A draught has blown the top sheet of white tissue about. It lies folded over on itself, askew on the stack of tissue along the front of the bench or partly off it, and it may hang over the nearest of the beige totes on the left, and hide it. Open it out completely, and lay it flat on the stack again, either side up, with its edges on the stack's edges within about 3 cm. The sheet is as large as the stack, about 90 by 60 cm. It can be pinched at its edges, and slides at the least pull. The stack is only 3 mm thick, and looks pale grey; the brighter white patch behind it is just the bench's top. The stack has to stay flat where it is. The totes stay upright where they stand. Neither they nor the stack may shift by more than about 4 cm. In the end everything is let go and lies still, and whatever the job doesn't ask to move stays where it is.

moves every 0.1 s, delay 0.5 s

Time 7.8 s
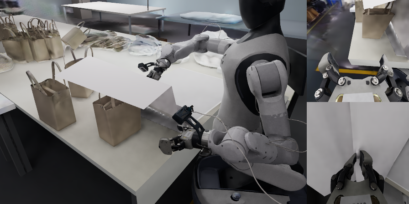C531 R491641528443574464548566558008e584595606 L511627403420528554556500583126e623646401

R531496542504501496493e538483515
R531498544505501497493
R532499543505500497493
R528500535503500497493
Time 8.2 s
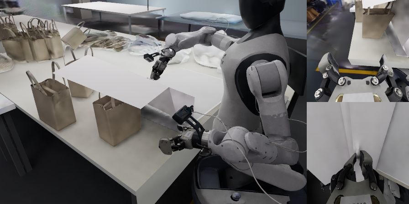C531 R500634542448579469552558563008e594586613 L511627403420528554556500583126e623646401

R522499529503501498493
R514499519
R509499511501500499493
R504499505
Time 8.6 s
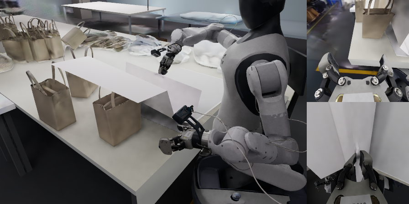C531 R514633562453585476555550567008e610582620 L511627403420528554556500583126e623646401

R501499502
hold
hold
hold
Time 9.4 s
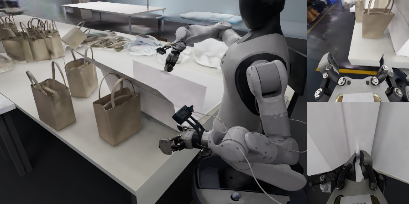C531 R523634572456587479557545569008e621581622 L511627403420528554556500583126e623646401

hold
R503500504
R507500507
R515501516501500499493
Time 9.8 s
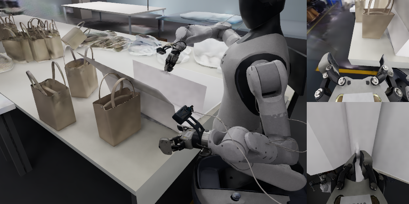C531 R523633572456587479557545569008e621581622 L511627403420528554556500583126e623646401

R522501524502500499493e527504503
R528501531502501499493
R531501534502500498493
R532501536502500498493
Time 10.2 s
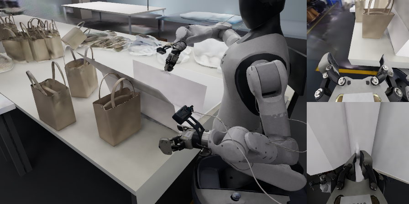C531 R524633574456587479557545569008e623581622 L511627403420528554556500583126e623646401

R532499536502501499493
R535499538502500499493e546460486
R543501548503500498493e552441479
R549502559503503498493e555440472
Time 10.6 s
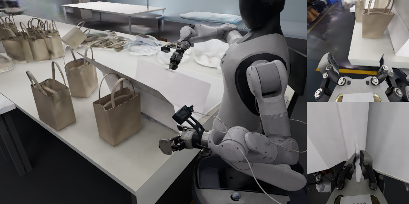C531 R533635584458589482558541570008e633584623 L511627403420528554556500583126e623646401

R550503562503505498493e550452471
R543505554504505497493
R536508540503502497493
R534509539503501497493
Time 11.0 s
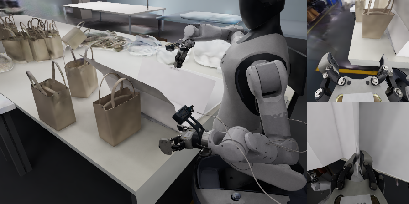C531 R541635592460590483557539572008e642585623 L511627403420528554556500583126e623646401

R534511539503501497493
R534514538503502497493
R534515538503502496493
R533516537503501496493
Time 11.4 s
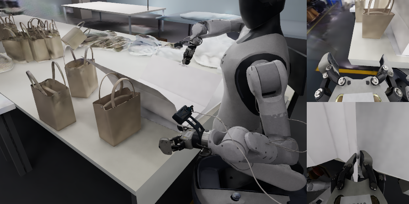C531 R559636614462592488559534573008e660566612 L511627403420528554556500583126e623646401

R532517537503501497493
R532520536503501497493e498493497
R532520537503502497493e496494499
R533524536503502496493
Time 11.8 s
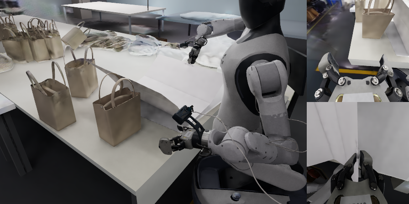C531 R572641628466594492560528575008e665562608 L511627403420528554556500583126e623646401

R531526535503501496493
R529528532503501497493
R529529532503501497493
R529530532503501497493
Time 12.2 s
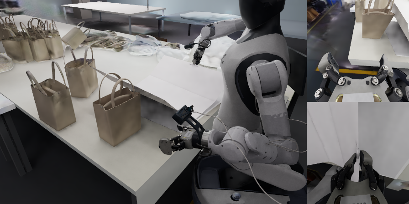C531 R584648642469595496561523576008e665561606 L511627403420528554556500583126e623646401

R529530532503501497493e484505511
R529530532502501497493e482505512
R531531532502501496493
R531531532503501496493
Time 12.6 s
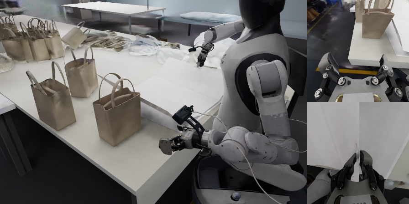C531 R594656654473596500562517576008e664562608 L511627403420528554556500583126e623646401

R530529532503501496493
R529526532503501497493e480515513
R528524532503501498493e477515512
R530521529503500496493
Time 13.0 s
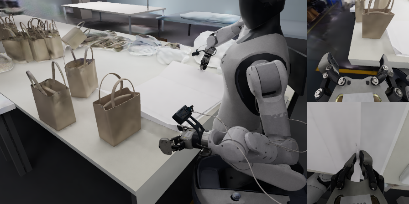C531 R606669668476597504563512577008e658565613 L511627403420528554556500583126e623646401

R527518526502500496493
R521513523
R519511521502501498493e485517507
R515508517e485512505
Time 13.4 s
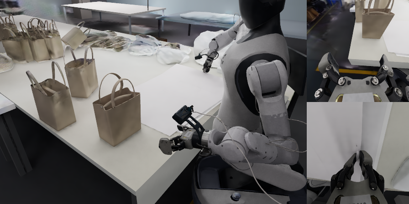C531 R616680681479597508563508577008e653573617 L511627403420528554556500583126e623646401

R515507513
R509504509
R505502506
R503501503
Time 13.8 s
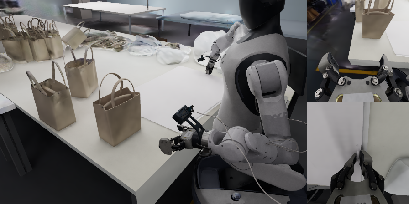C531 R625687690481598510563504577008e648581621 L511627403420528554556500583126e623646401

Re494499501
Re494497501
hold
hold
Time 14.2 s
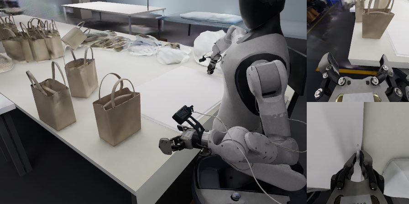C531 R629689694483598511564502577008e645585622 L511627403420528554556500583126e623646401

R499498501
hold
hold
hold
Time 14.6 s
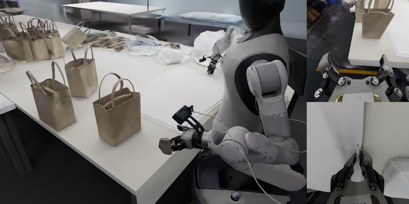C531 R630690695483598511564502577008e643586623 L511627403420528554556500583126e623646401

hold
hold
R498500498
R498500496
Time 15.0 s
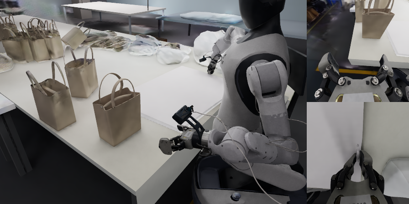C531 R630689695483598511564502577008e643586623 L511627403420528554556500583126e623646401

R498500495
R500501495
R501501495e492493500
R501501495e490493500
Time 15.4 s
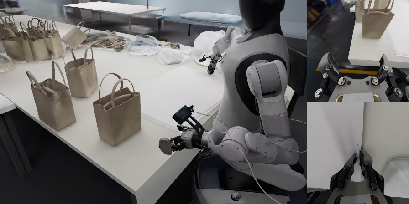C531 R630689695483598511564502577008e643585623 L511627403420528554556500583126e623646401

R502501494
R501501495500499499493
R500500496
R501501496
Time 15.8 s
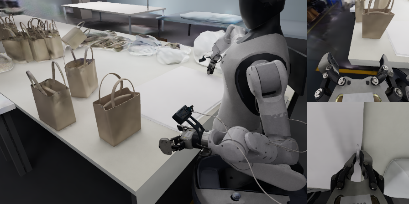C531 R628689693482598512564503577008e643583622 L511627403420528554556500583126e623646401

R501501496
R501501496e492496500
R501501495e490495500
R501501495
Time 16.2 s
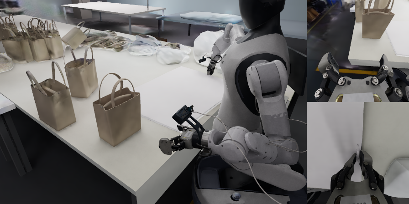C531 R628689691482598512564502577008e640581622 L511627403420528554556500583126e623646401

R501501497
hold
hold
hold
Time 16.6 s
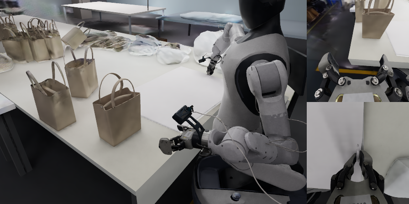C531 R627689690482598512564502577008e639579622 L511627403420528554556500583126e623646401

R500500500500499500540
R500500500500499500540
R500500500500500500534
R500500500500500500514
